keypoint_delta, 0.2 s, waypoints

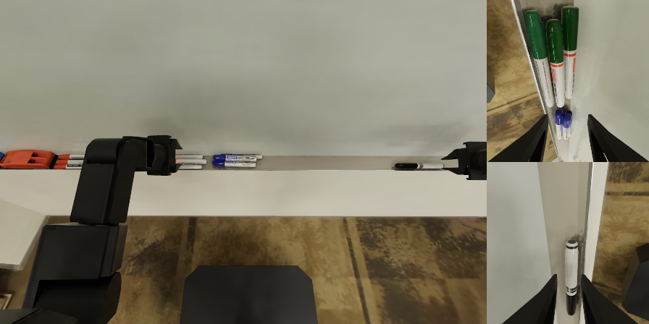R 620 573 322, -6 91 41, -1 41 -91, 25. L -190 542 328, 30 83 47, 1 -49 87, 42. Base. Camera 622, 0 87 50, 100 0 0

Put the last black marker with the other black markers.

R500500500500502496500498504 L524500499502494505503500498 B500500500
